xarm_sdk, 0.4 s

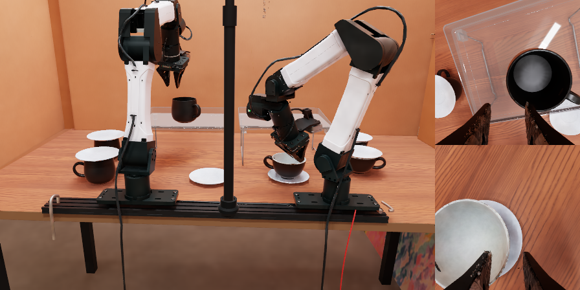R 182 -182 95, 35 -38 -85, -85 -51 -13, 27. L 385 218 278, 32 3 -95, -23 -97 -11, 35. Camera -806 8 443, 95 5 -31, 5 -100 0
right.set_servo_cartesian([182.0, -182.3, 94.7, -171.5, -30.2, -63.5])
right.set_gripper_position(239)
left.set_servo_cartesian([385.0, 218.1, 277.7, -173.2, -17.5, -15.6])
left.set_gripper_position(312)

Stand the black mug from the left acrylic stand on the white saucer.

right.set_servo_cartesian([182.3, -180.4, 96.1, -171.3, -29.5, -64.1])
right.set_gripper_position(229)
left.set_servo_cartesian([387.5, 219.0, 273.1, -172.0, -16.6, -16.6])
left.set_gripper_position(318)
